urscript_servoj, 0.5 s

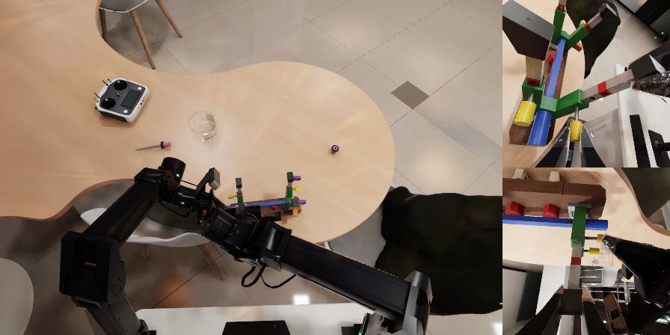R joints 62 101 89 -49 37 -133, 299 28 193, 69 7 -72, -9 100 1, 16. L joints -14 108 77 -53 64 50, 318 72 124, -18 -89 -43, -84 -9 54, 11. Camera 48 6 877, 48 -1 -88, -3 -100 -1
servoj([1.0849, 1.7611, 1.5605, -0.8605, 0.6403, -2.3128]) # right
rq_move(209) # right
servoj([-0.2427, 1.8885, 1.3438, -0.9249, 1.1237, 0.8757]) # left
rq_move(224) # left

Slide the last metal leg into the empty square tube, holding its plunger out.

servoj([1.0764, 1.7712, 1.5106, -0.8005, 0.6387, -2.3216]) # right
rq_move(253) # right
servoj([-0.2421, 1.8889, 1.3440, -0.9260, 1.1245, 0.8764]) # left
rq_move(255) # left
